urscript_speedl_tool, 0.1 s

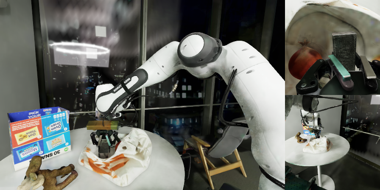R -191 388 689, 0 100 -3, -100 0 -6, 49. Camera 429, 0 13 99, 100 -2 0

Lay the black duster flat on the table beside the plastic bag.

speedl(in_tool([-0.002, -0.013, -0.114, 0.00, 0.00, 0.00]), a=5)
rq_move(231)
